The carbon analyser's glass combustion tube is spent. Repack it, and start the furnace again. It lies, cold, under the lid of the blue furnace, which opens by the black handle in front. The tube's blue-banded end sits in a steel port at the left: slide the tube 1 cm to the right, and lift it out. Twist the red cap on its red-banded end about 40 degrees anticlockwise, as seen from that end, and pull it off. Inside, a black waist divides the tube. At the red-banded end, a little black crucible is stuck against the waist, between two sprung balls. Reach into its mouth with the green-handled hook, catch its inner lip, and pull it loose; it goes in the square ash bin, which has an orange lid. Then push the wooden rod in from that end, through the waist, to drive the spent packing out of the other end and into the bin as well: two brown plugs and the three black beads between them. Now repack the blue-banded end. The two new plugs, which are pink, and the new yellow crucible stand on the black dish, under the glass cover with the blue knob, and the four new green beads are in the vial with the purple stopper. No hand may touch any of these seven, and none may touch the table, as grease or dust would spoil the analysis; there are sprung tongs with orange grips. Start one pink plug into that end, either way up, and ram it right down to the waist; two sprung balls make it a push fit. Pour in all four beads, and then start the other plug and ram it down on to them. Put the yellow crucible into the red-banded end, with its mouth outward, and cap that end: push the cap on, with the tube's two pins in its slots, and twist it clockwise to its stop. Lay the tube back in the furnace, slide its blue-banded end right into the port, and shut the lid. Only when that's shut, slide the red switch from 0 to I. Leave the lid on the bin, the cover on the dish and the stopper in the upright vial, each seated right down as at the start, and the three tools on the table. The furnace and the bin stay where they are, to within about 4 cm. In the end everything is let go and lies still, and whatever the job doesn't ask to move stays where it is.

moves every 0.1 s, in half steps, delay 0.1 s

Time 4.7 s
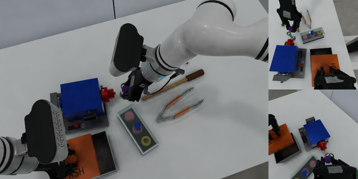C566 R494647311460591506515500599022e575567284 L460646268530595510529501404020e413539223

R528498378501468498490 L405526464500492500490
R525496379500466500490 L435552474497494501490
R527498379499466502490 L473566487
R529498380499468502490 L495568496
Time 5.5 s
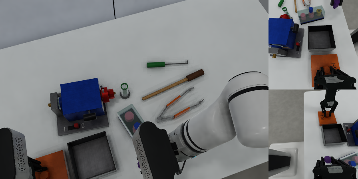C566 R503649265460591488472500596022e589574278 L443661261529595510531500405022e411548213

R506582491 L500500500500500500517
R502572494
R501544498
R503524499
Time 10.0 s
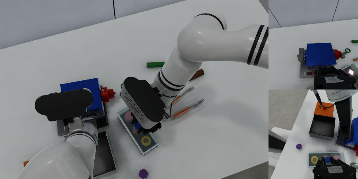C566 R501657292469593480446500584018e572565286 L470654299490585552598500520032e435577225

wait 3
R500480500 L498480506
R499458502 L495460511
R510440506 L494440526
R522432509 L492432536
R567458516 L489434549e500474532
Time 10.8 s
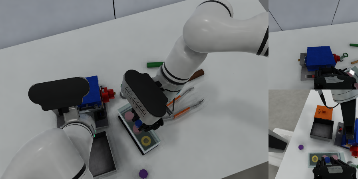C566 R502648292469593479446501584018e576562287 L469645302490585552598500520032e434573228

R602486524 L486442557e506476533
R625502527 L484454567
R619498527 L483460575
R621498527 L483474579
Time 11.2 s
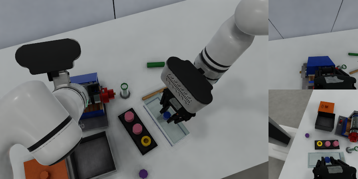C566 R522645296469593479445500583018e592560287 L467635314490585552598500519032e435568235

R621500527 L483486579
R621500527 L483500579
R621500527 L484512578
R622500530 L487518564
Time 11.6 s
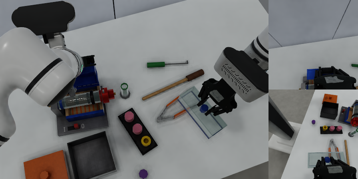C566 R546645301469593479444500583018e608557283 L464633330490585552598500519032e440562243

R622500528 L489522549
R599522523 L494514526500500500518
R577544518 L497504507500500500518
R537556509 L499500502500500500514
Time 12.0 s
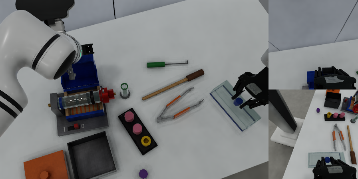C566 R568648306469593480444500583018e616556279 L462636338490585552598500520040e445561247

R512562503
R498544499
R500522500
R499508502500500500519
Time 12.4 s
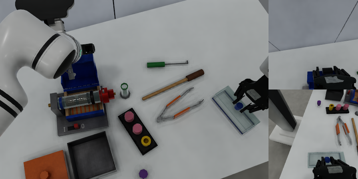C566 R571658307469593480446500584018e613560278 L462636338489585552598500520049e445561247

R502504501500500500519
R502500501500500500514
hold
hold
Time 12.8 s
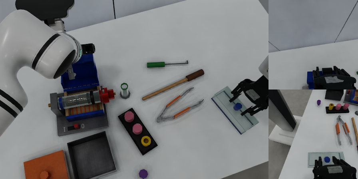C566 R571658307469593480446500584036e612561278 L462636338490585552598500520049e445561247

hold
L500484489
L502468479
L497472460495524507500
L495482442492548514500
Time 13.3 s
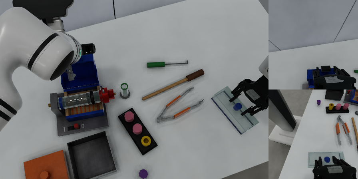C566 R571658307469593480446500584036e612561278 L463633335491585552599501515049e442560246

L485506436493566517500
L484524439494578519500
L479534440497576518500
L483532441500576517500
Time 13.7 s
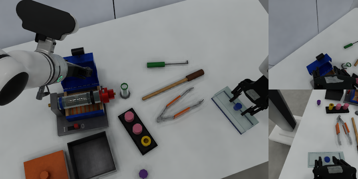C566 R571658307469593480446500584036e613561278 L463634323507587549592513464049e429558237

L479536444504578517500
L476540447507576514500
L473550455510572513500
L474556463513572512500
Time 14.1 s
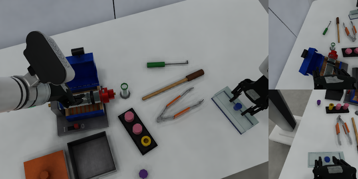C566 R571658307469593480446500584036e613561278 L461641313525587543551526418049e422557229

L481546473510550506500
L487534480506532502500
L494520487502516501500
L498508495
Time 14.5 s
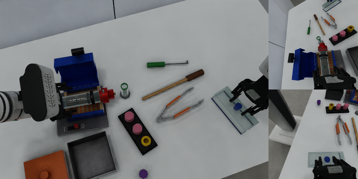C566 R571658307469593480446500584036e613561278 L458649308535585539518535408049e422561226

hold
hold
hold
L505514504
L512526513
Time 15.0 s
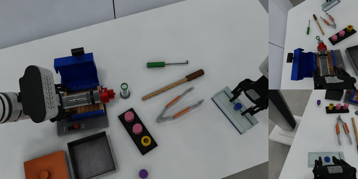C566 R571658307469593480446500584036e613561278 L457650308535585539518535408049e423562226

L517534518
L518536518
L514526514
L511514509
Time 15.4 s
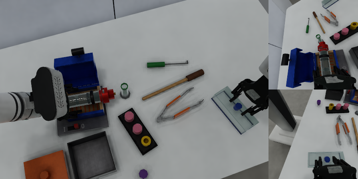C566 R571658307469593480446500584036e613561278 L460657311535585539518535408049e428565229

L504504506500498500471
L501500503500498500471
L499500502500500500481
L500500500500500500487
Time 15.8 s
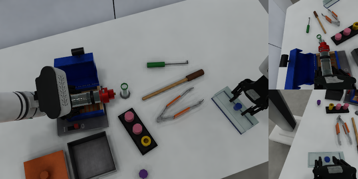C566 R571658307469593480446500584036e613561278 L461658312535585539519534408034e429566231

L500500500500500500486
L500500500502500501486
R505480504
R511460509
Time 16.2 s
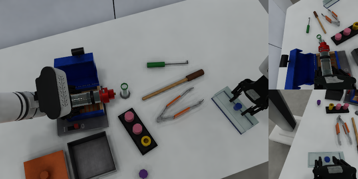C566 R571658307469593479446501584036e613560278 L461658312535585539519535408034e429566230

R477438504497514503509
R440426493491528505509
R412426484488530508505 L510500502
R404432482486532507500 L520500504
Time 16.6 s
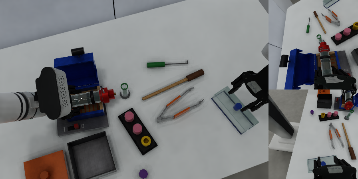C566 R564645306464591480459504591044e616556278 L461658312535585539519535408034e429566230

R396434479485532509500 L520498504
R394434479484534508500 L514498502
R395434477484534508500 L504496500
R392434478483532510500 L498492499
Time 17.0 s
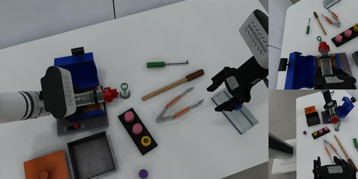C566 R544632302454586479486516598044e615554280 L463658312535585539519535408034e429566230

R395434477481530510500 L498462499
R393432476481530510500 L500434500
R393432476479530509500 L509418489505500489490
R394432474479530509500 L519418475510496476490
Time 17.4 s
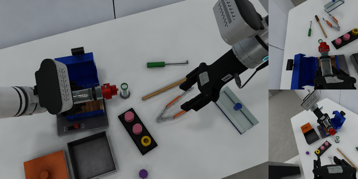C566 R523619298445581479510531595044e611553283 L464649311536584540520535408034e425564227

R393440476479530509500 L530442454515492458490
R394448474479526509500 L537466441517490448490
R422484479487514506500 L536480433513488442490
R450518484e471508508 L542478433511490442490
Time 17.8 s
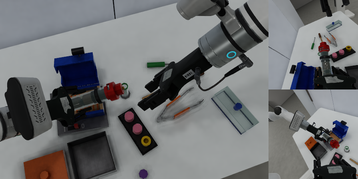C566 R502608293436574480527546585044e604553287 L471638302557565550533537413034e421569211

R478522491e488504504 L542478435509490441490
R493506497 L543476436510492439490
L532480453507494451490
L524486467503498467490e523518496
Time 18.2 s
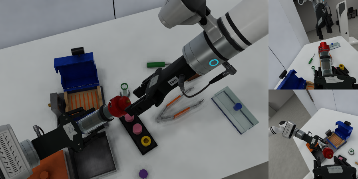C566 R498610292436574480527547584044e600554288 L479633289575535556549527417034e430580198

L512488487502500484490e506504502
L504496495
L502494501
L502494501
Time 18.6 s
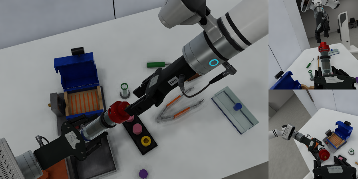C566 R498610292436574480527547584044e600554288 L481632287578527557552523418034e432582198

L502494501
L502494501
L502496501
hold
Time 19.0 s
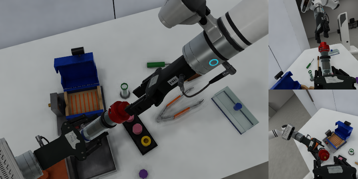C566 R498610292436574480527547584044e600554288 L481632287578526557552523418034e432582198

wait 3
R485516494500502500500
R473530487
R477526482
R485518490
R494510500500500500470
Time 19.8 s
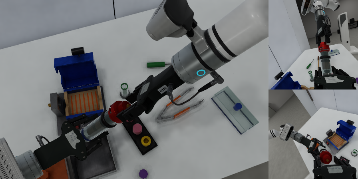C566 R494614290435574480528547584044e598556288 L481631287578526557552523418034e432582198

R498504499500500500470
R500500500500500500481
R500500500500500500489
R500500500500500500489
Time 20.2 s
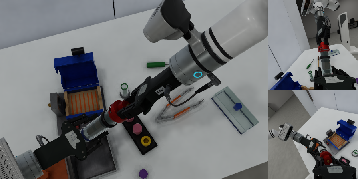C566 R493615290435574480528547584026e597557288 L481631287578526557552523418034e432582198

R500500500500500500489
R500500500510490502490
R500500500517480505490
R500500500529466509490
R500500500537456511490
R500500500539454511490
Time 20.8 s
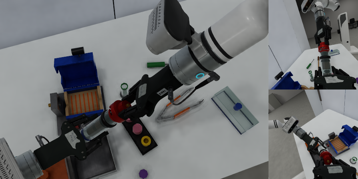C566 R493615290436574480508532594026e597557288 L481631287578526557552523418034e432582198

R500500500540454512490
R501500498530466510490
R501500498521476506490
R506494500509488504490
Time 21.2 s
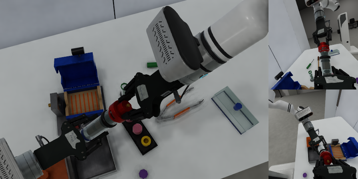C566 R493615290435574481478506597026e597557288 L481631287578526557552523418034e432582198

R511490500
R521478506
R529468508
R521478506
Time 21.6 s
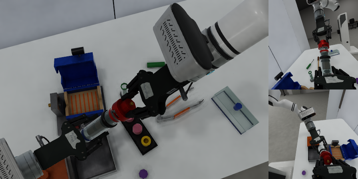C566 R496612290435574480475504597026e598556288 L481631287578525557552523418034e432582198

R507492503
hold
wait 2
R523500492
R545502484501500498490
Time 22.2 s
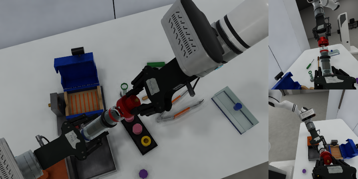C566 R498610291435574480475504597026e601554287 L481631287578526557552523418034e432582197

R577532490506498485490 L489506491501496509490
R598558497511498474490 L476512484500494517490
R604580510512498464490 L451522467501492535490
R596588518513498458490 L433528458502490548490
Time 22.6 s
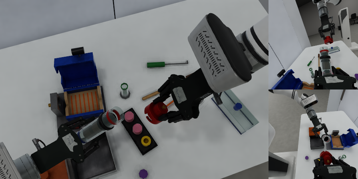C566 R514618290445582484474502597026e608553285 L478633285574533559552528420034e431581191

R592592524515496457490 L425530450502490555490
R591590522515496458490 L424530448502490555490
R591592520513496458490 L423530450499492556490
R591592520513496458490 L424530448495494556490
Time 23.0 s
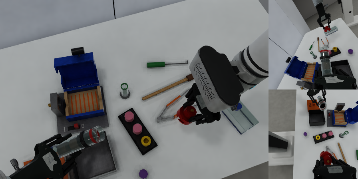C566 R534637295473596493473499596026e606551287 L463640276552557564543547423034e427572175

R580590515511496463490 L427534451495498554490
R571590511509496467490 L430540454493500553490
R541584506504498480490 L461542473496500531490
R515580500500500494490 L491536494502504512490
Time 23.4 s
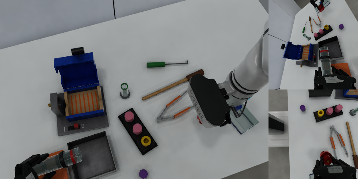C566 R549655299497600500470499595026e600556287 L449648267526574562527556422034e424563167

R503552499 L498524499
R506528496 L499508502
R500510500500500500519
R501506498501500498519
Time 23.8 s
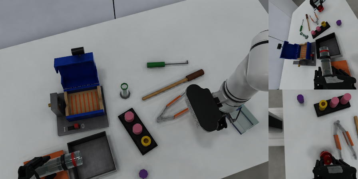C566 R550664299498600500471499596028e598561286 L448652266525574562524557422034e424565168

R500502500500500500514
R501502498
hold
hold
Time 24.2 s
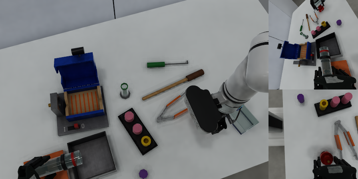C566 R550665298499600500470499596043e598561286 L448652266525574562524557422034e424565168

hold
R499480502
R499460502
R486450518505468498481
R478450532510436497481
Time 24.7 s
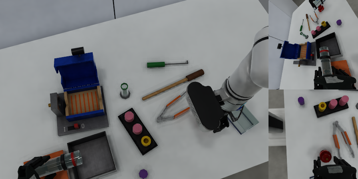C566 R550660299499600501467499594040e598558287 L448652266525574562524557422034e424565168

R467472545514416497487
R464494552517406494500
R461504553516404492500
R459504553515404489500
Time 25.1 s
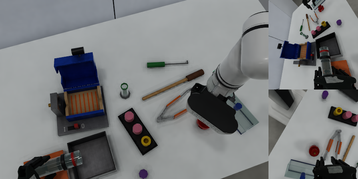C566 R543655309499599510417493555024e592552291 L448652266525574562524557422034e424565168

R461504553517404485500
R461504553518404483500
R461504553519406480500
R461504553518406477500
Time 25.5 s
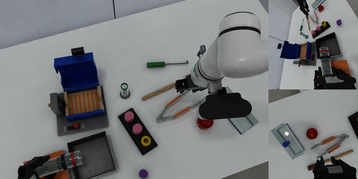C566 R535656320498598522401502485024e582550293 L448652266525574562524557422034e424565168

R460504551517406474500
R461504553518410473500
R459504553519408469500
R459504553518408466500e458522487
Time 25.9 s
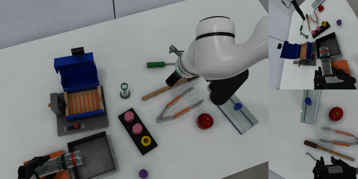C566 R527656331498594533437524426024e572549293 L448652266525574562524557422034e424565168

R462506551516414466500e462530482
R464508546515422467500
R475518531511450479500
R488530514505478489500
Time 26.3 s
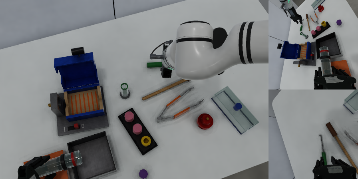C566 R520658341497590543497543410024e564553290 L448652266525574562524557422034e424565168

R497524501502492494500e492530484
R499510497e503518493
R500504494
R498502495
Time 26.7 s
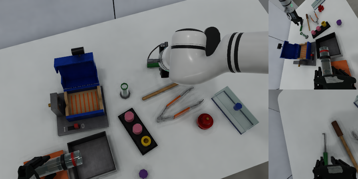C566 R520661343498589545505545411024e562557287 L448652266525574562524557422034e424565168

hold
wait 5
R495510507
R490520513
R491522516
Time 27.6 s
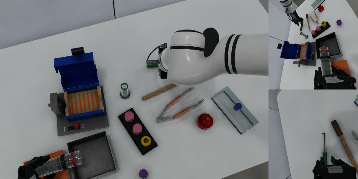C566 R519663343498590544506544410024e560558286 L448652266525574562524557422034e424565168

R496522516
R499518513
R499512508
R498506506499502502494
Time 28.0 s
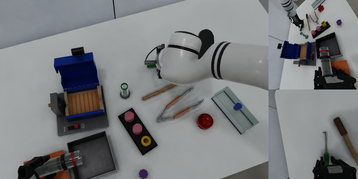C566 R518667345498590544506544410024e556562282 L448652266525574562524557422034e424565168

R498502504499500502494
R499502502499500502485
R499500502500500500488
R501500503502502501491
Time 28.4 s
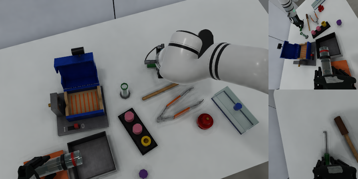C566 R518668346497590544505544410017e555563281 L448652266525574562524557422034e424565168

R499500502500500500491
R500500500500498500491
hold
hold
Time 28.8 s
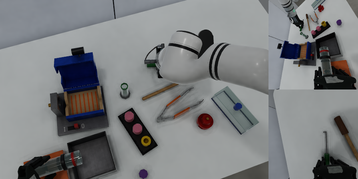C566 R518668346497590544505544410017e555563281 L448652266525574562524557422034e424565168

hold
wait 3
R501480503
R503460503
R501422498501508503490
